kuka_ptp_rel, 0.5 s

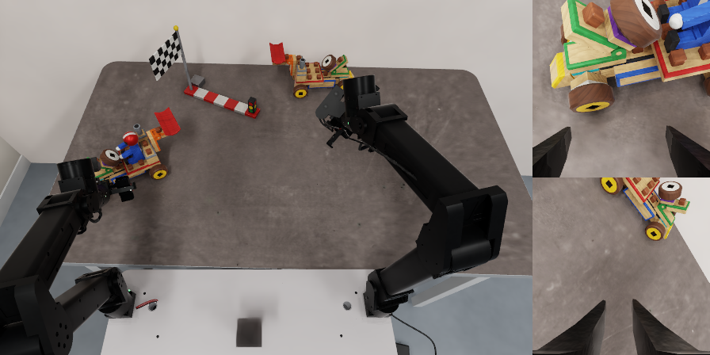R joints 14 86 70 -27 13 -43, 428 -246 208, 72 -5 -69, 52 -61 59, 19. L joints 13 59 29 -20 -3 -2, 265 375 91, 58 21 -79, 29 -96 -4, 70. Camera -142 -32 836, 52 -1 -86, 0 -100 1

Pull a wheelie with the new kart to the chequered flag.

R: PTP_REL {A1 -8.04, A2 -8.46, A3 -4.93, A4 -9.81, A5 -6.61, A6 6.93}
R: GRIP(18.7)
L: PTP_REL {A1 0.12, A2 0.46, A3 -3.78, A4 6.53, A5 -2.43, A6 -3.54}
L: GRIP(70.5)
